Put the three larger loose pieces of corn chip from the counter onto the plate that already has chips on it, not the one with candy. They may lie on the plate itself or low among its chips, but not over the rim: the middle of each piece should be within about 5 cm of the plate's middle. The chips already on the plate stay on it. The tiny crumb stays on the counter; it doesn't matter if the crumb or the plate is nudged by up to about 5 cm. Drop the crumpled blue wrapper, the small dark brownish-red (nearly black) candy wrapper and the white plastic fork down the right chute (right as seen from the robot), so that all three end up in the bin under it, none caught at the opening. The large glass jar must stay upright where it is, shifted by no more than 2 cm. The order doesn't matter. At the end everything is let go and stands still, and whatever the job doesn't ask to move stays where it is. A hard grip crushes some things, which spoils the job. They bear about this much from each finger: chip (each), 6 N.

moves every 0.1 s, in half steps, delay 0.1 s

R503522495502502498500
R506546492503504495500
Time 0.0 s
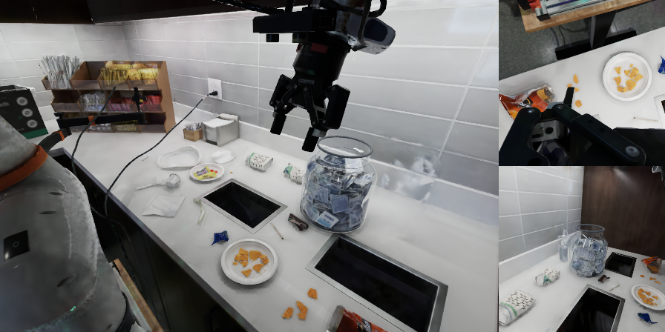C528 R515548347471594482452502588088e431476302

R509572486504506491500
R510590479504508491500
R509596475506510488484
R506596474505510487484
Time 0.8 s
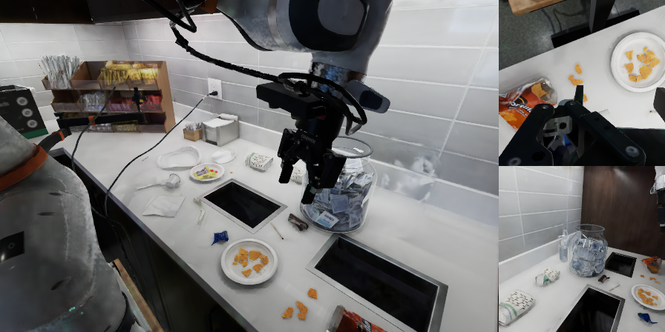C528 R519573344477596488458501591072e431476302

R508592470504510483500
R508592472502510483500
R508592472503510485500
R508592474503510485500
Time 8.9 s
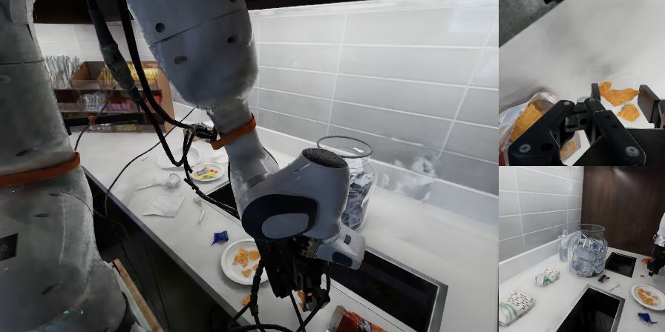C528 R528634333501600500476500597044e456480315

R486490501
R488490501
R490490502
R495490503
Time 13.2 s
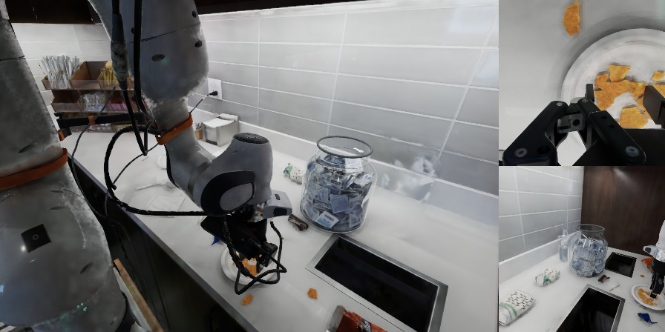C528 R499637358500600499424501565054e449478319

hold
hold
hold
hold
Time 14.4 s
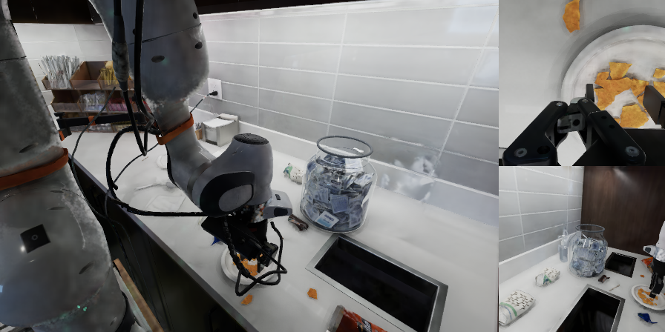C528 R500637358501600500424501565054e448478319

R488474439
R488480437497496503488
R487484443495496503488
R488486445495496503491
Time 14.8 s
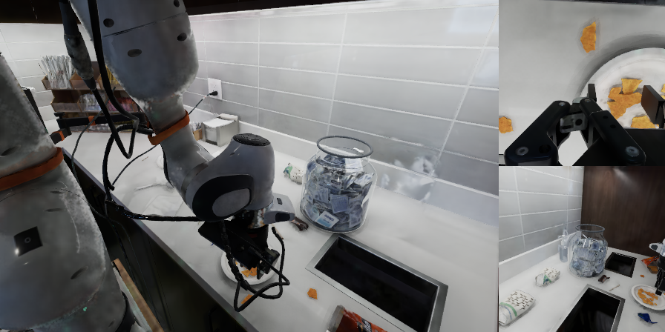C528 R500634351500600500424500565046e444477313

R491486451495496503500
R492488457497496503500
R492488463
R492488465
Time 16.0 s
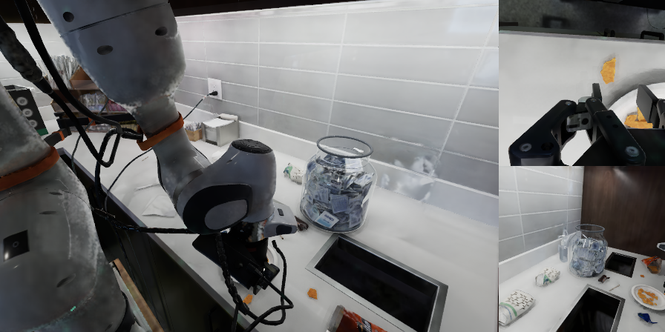C528 R498633341499600499423500564041e440476308

R495492487
R498492490
R499494494
R500496498
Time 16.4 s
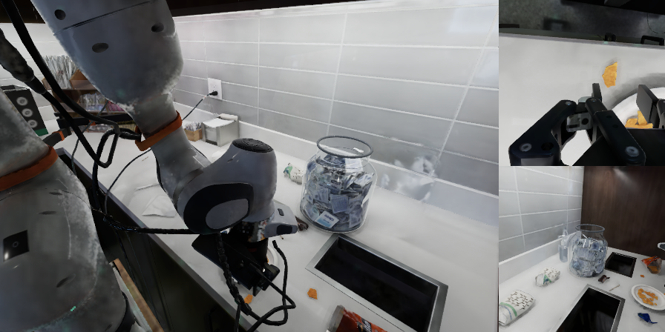C528 R498633339498600497422500563041e439476307

hold
hold
hold
hold
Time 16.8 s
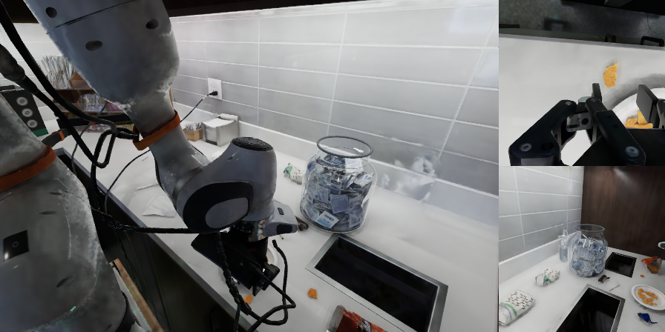C528 R498632339498600497423500563041e438476306

hold
R501510496500504500488
R502520489500508500488
R502530489500508500491
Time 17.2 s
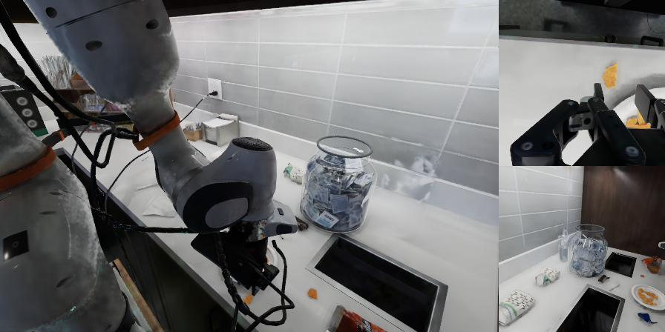C528 R498632339498600497423500564034e438476306

R505536493
R507538496
R508532500
R509530502
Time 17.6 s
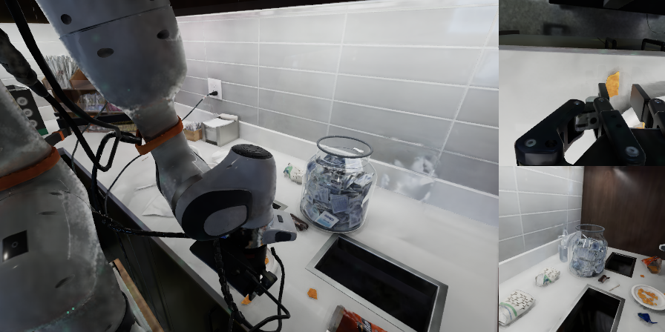C528 R497635337497600497425500566029e441476308

R509528504
R512522506
R510522506
R510520506
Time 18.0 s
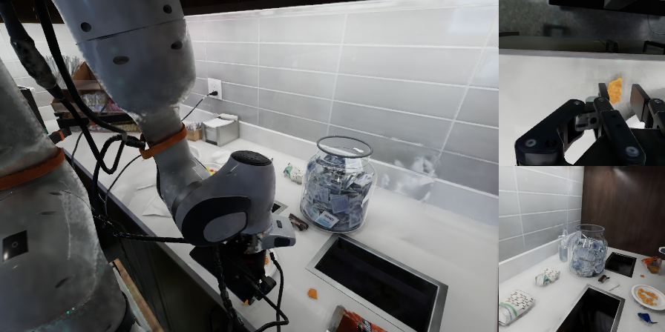C528 R497638336497600496425500566029e445477310

R508518506
R506516507
R506514507
R506512507
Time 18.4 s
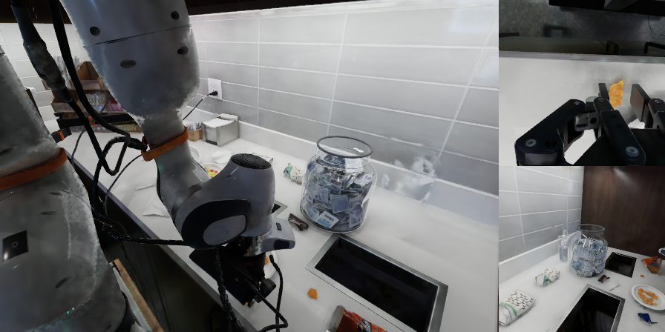C528 R497639336497600496425500566029e446477312

R508510508
R508510508
R508508508
R506508507
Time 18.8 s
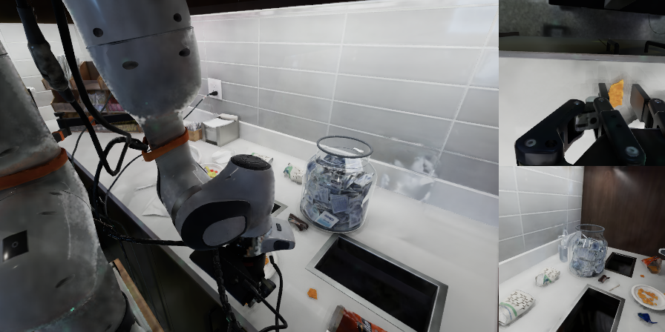C528 R497639336498600497426500567029e447477312

R505506503
R504504501
R504502501
R504500501
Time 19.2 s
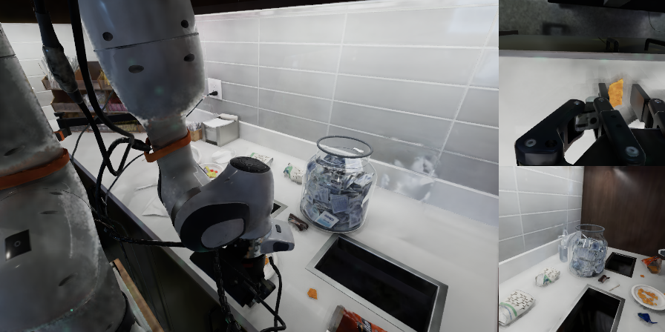C528 R497641337498600497426500567029e449477313

hold
hold
hold
hold
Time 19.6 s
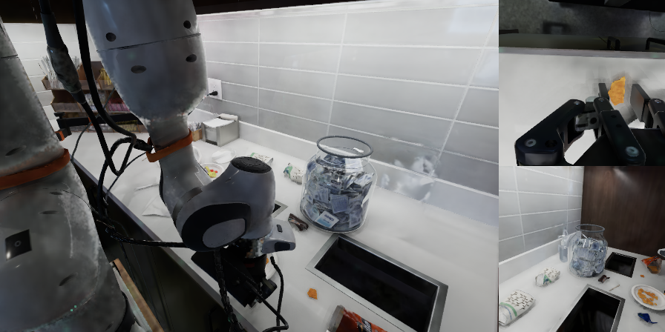C528 R498641337498600497425500567029e449478314

hold
R498502500
R498504500
R498506498
R500506498
R500506500
hold
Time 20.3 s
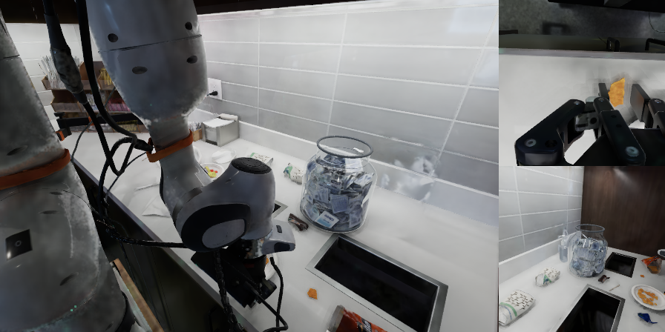C528 R497641337498600497425500567029e450478314

R500504500500500500487
R500504500500500500487
R500504498500500500490
R498504498
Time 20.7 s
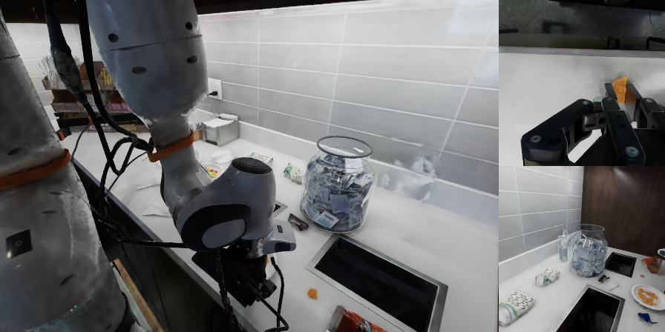C528 R498641337498600498426500567017e449478314

R498504498
R498504498
R498504498
R498504498
R498504498
R498504498
R498496498
R496488499
R497476507
R499462515
R499448523
R500438529
R499448523
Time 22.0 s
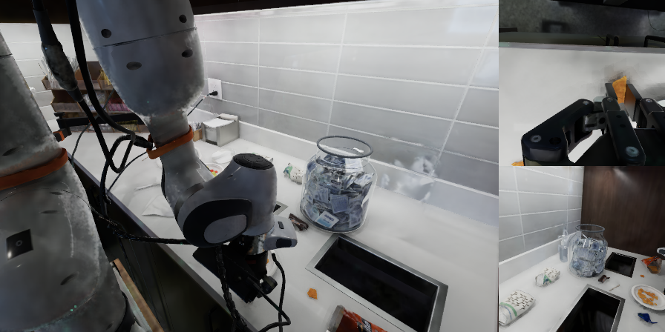C528 R498639339498600498425500566016e447477312

R497460513
R495474503
R494482499
R491486498
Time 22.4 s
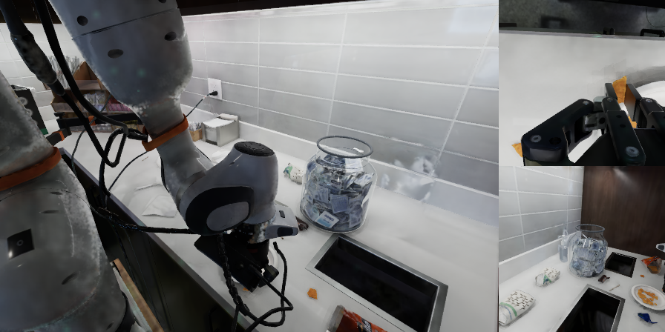C528 R499635341498600499425499566016e442476309

R491486498
R495486497
R497488497
R499492496
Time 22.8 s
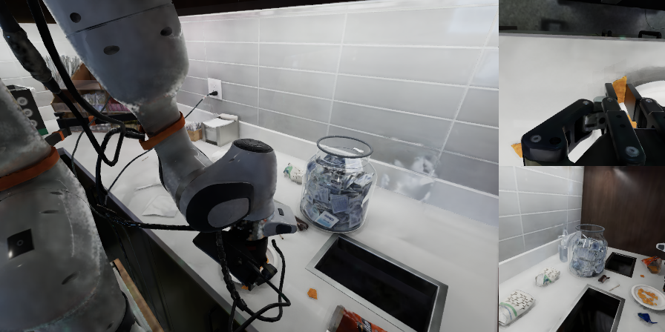C528 R498633342498600498425500566016e441476308

R499498494
R499502494
R499504496
hold
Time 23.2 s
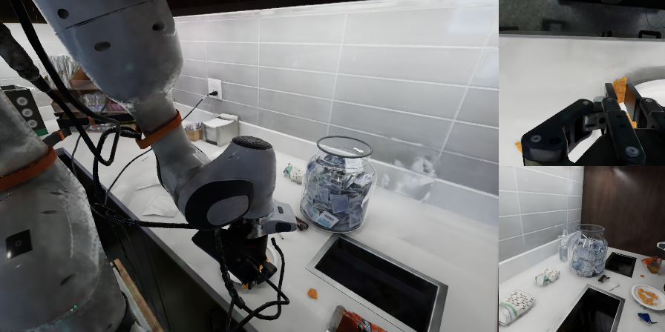C528 R498632341498600498426500567016e439476307

hold
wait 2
R506502519500506500500
R510504537502512500500
R517504560502520498500
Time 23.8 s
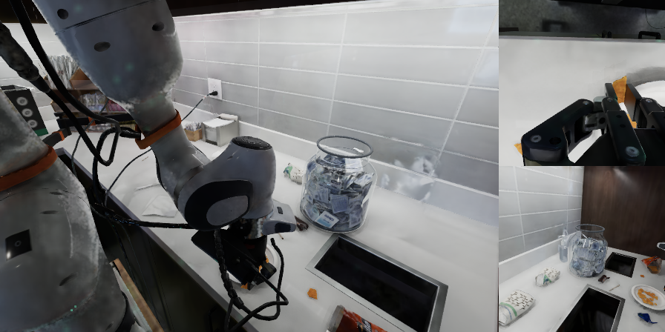C528 R498632341498600497426500568016e439476307

R524506579503526497500
R527508592504530499500
R527512592504530499500
R522514573502524500500
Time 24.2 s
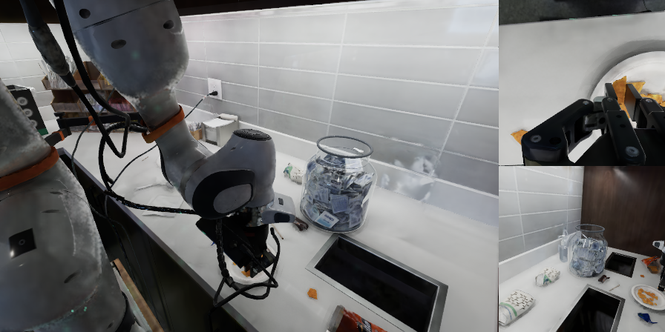C528 R500631350500600498435501576016e441476310

R521516565502522500500
R519516557502522500500
R519516555504520501500
R516514552504518501500
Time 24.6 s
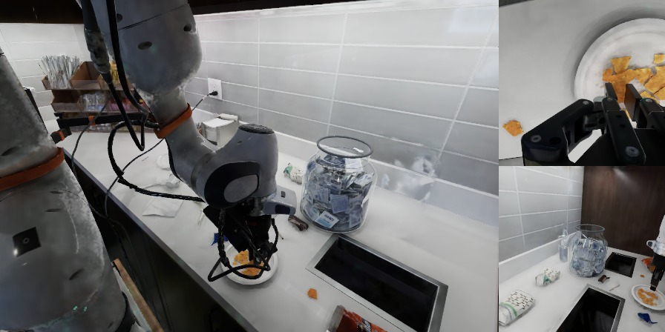C528 R502632357500600498443502582016e445477315

R513514542504512501500
R509518533504508499500
R508522527502506500500
R506526525502506500500
